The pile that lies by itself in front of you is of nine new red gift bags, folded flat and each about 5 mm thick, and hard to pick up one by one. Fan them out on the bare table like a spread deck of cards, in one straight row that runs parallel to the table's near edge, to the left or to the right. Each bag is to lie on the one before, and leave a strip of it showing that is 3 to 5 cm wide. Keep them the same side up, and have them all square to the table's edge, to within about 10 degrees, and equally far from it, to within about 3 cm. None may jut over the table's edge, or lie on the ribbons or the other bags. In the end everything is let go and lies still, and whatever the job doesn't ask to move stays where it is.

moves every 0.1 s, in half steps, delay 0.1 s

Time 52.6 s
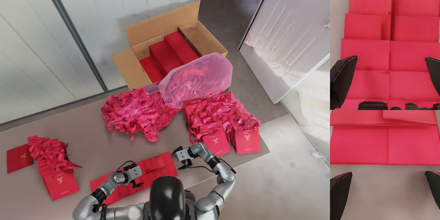C563 R514758302431568475468502595082e567711273 L463748281557579522537499407082e423685237

R525416513502518497500 L379416492498496503500
R518412509502522497500 L366430497498492511500
R513412509503524495500 L352444500495486516500
R513414509503526495500 L343450504494484520500
R510422506503524495500 L352456505494484520500
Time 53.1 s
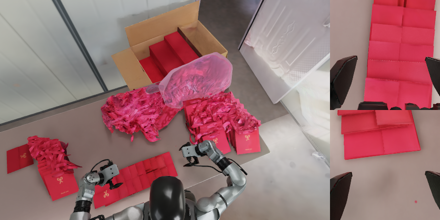C563 R521742304433573487484503599082e574701270 L434734280551583522545496411082e424683227

R510428506503522495500 L366460505497484519500
R508440505502518497500 L391466504499486516500
R508450505503514499500 L409472501499488513500
R506460506503512499500 L431478501501492510500
R505464508503510499500 L443480499502492508500
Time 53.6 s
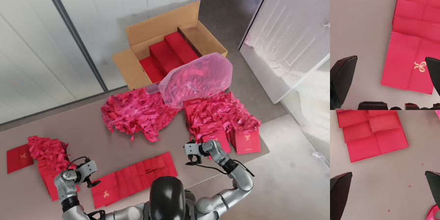C563 R523732304436577495496503600082e577694267 L412728281540589522553498415082e423684233

R501474506504506500500 L465486499501496506500
R501482506 L482492498
R498484506 L493494500
R498486506 L496494500
R498486506 L496494500
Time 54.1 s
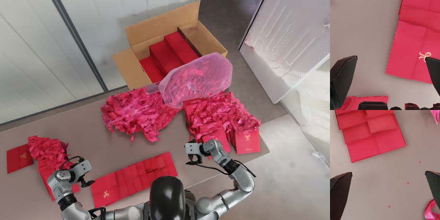C563 R524731304437577496498503600082e577692267 L408727281538590522554498416082e422684235

R498486506 L497494501
R498488506 L496496500
R500494504
R501496503
hold
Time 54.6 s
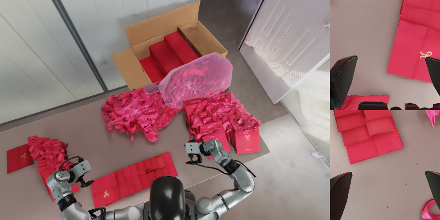C563 R523729305436577498498502600082e577692267 L408726281537590523554499416082e422684235

hold
hold
hold
hold
hold
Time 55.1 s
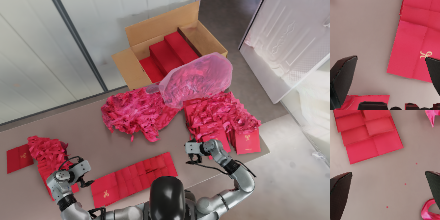C563 R523729305436576498499501600082e577692267 L408726281537590523554499416082e422684235

hold
hold
hold
hold
hold
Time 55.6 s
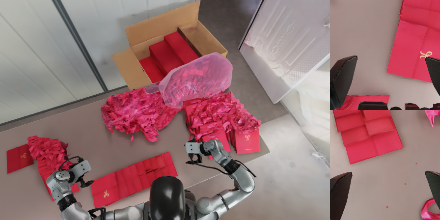C563 R524729305436576498499501600082e577692267 L408726281537590523554499416082e422684235

hold
hold
hold
hold
hold
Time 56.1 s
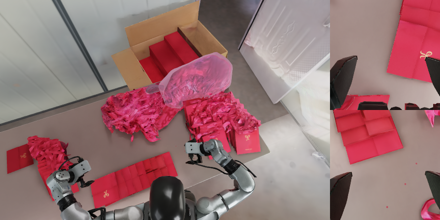C563 R524729305436576498499501600082e577692267 L408726281537590523554499416082e422684235

done
